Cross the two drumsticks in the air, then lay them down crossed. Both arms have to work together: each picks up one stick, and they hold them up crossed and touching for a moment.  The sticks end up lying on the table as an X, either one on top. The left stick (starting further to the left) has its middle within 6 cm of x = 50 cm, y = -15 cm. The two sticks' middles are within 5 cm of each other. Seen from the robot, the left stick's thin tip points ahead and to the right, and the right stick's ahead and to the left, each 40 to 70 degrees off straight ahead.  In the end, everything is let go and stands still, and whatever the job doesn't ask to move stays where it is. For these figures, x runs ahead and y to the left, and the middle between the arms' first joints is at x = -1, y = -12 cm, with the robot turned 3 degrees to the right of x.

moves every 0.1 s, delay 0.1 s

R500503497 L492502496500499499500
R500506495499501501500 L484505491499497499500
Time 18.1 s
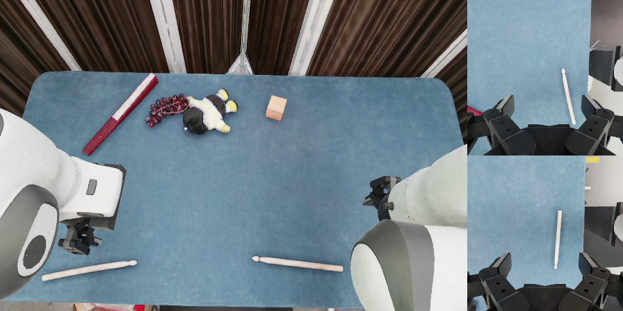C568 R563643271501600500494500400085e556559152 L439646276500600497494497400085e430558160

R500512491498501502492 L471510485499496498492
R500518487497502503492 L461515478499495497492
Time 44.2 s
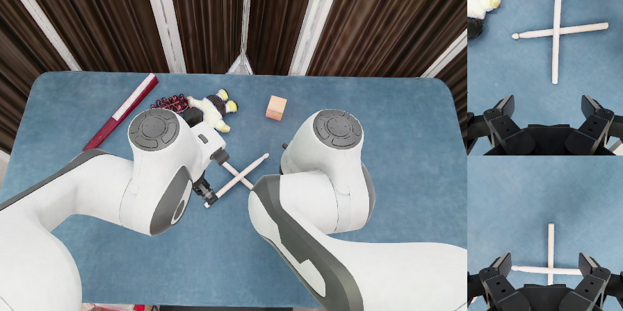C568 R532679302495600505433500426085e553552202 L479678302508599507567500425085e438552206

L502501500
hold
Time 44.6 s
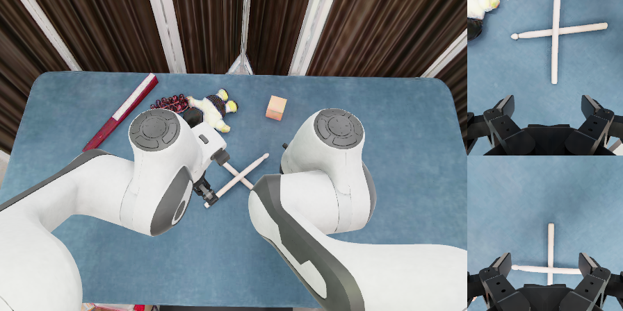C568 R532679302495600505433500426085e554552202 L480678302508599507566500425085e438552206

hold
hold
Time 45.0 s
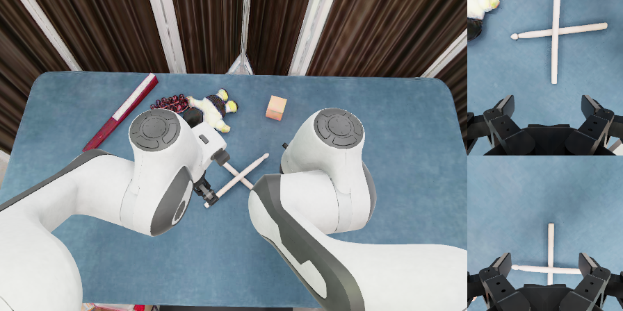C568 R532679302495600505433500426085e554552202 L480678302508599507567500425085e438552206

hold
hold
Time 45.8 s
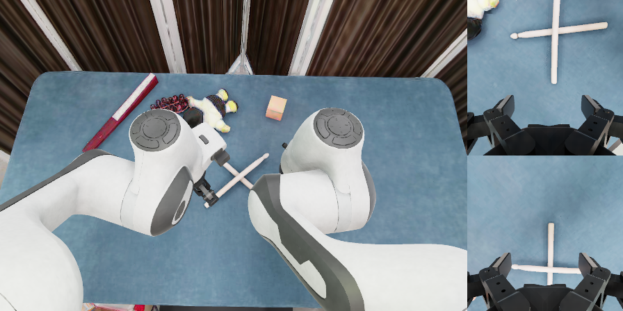C568 R532679302495600505433500426085e553552202 L480678302508599507567500425085e438552206

done
